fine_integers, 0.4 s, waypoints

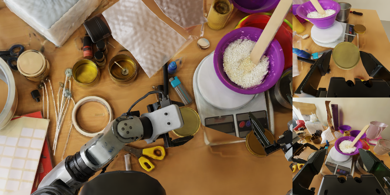R 237 -277 179, 88 36 -30, 38 -93 -2, 82. L 233 -113 65, 16 -84 -52, -98 -20 1, 70. Camera 105 -20 954, 21 -1 -98, -4 -100 0
23711,-27714,17936,-23190,-4364,-16859,8180,23285,-11308,6493,17844,-14528,9901,7019

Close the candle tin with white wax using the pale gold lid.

23711,-27715,17941,-23190,-4366,-16861,8180,23426,-11394,5307,19275,-15688,8444,2943
